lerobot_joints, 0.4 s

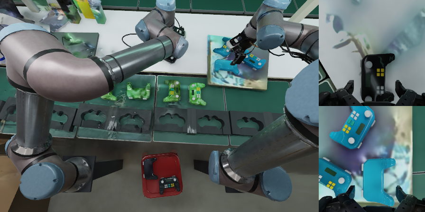R joints 76 -71 100 -119 -88 -95, 595 -400 119, 1 4 -100, -99 14 0, 88. L joints 47 -45 66 -118 -89 80, 676 -46 77, 8 -7 -99, 84 -52 11, 88. Camera 85 0 757, 33 0 -94, 0 -100 0
{"right_j1.pos": 76.1, "right_j2.pos": -71.2, "right_j3.pos": 100.3, "right_j4.pos": -118.8, "right_j5.pos": -88.3, "right_j6.pos": -95.4, "right_grip.pos": 100, "left_j1.pos": 46.8, "left_j2.pos": -44.7, "left_j3.pos": 65.8, "left_j4.pos": -117.7, "left_j5.pos": -89.4, "left_j6.pos": 79.6, "left_grip.pos": 100}

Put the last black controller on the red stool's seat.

{"right_j1.pos": 76.1, "right_j2.pos": -71.2, "right_j3.pos": 100.3, "right_j4.pos": -118.8, "right_j5.pos": -88.3, "right_j6.pos": -95.4, "right_grip.pos": 100, "left_j1.pos": 47.3, "left_j2.pos": -41.5, "left_j3.pos": 64.0, "left_j4.pos": -117.5, "left_j5.pos": -90.7, "left_j6.pos": 80.0, "left_grip.pos": 100}
